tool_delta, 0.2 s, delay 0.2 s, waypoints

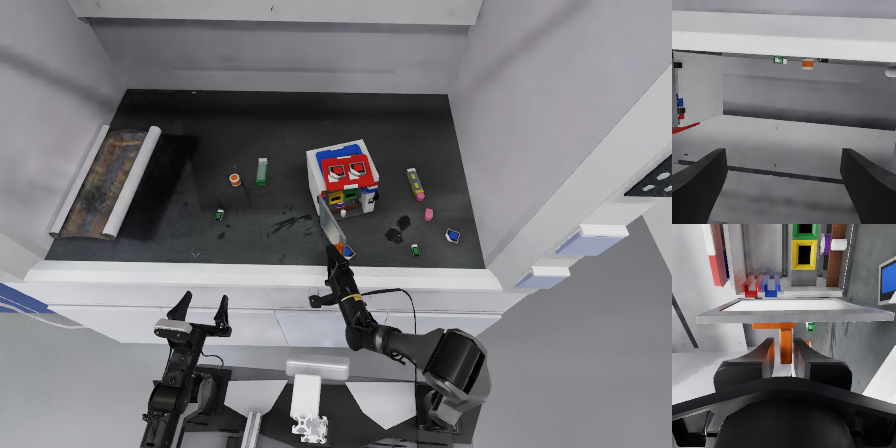R -4 835 411, -33 5 94, 2 100 -5, 17. L -303 850 291, 13 7 99, -99 7 13, 86. Camera 940, 1 86 51, 100 -1 0

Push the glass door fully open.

R504503499499501500509 L500500500
